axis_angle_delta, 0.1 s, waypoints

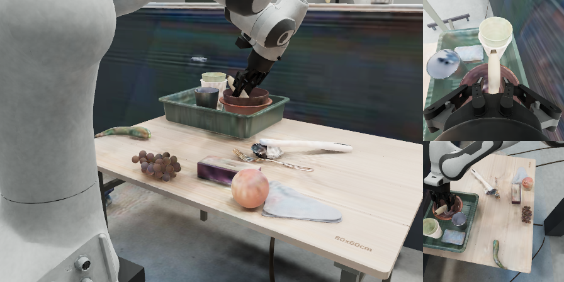R 799 123 91, 12 51 -85, 97 -22 0, 47. Camera -266 -377 363, 81 47 -35, 50 -87 0

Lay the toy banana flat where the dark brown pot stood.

position: 0.1 -0.1 0.1; rotation: 0.21 -0.05 -0.98 1.1; gripper: 4.7
